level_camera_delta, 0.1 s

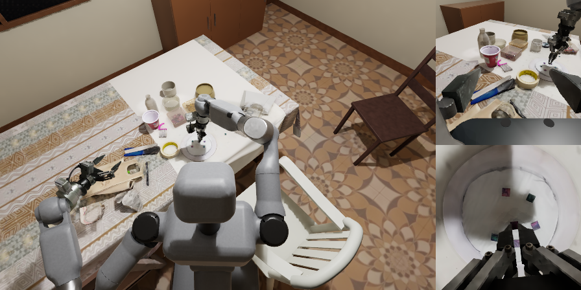R -124 1131 742, -16 99 -5, -34 -1 94, 9. L -483 902 500, 40 27 88, 91 -4 -40, 88. Camera 1168, -1 85 53, 100 1 0

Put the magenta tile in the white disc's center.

R494513494499503501495
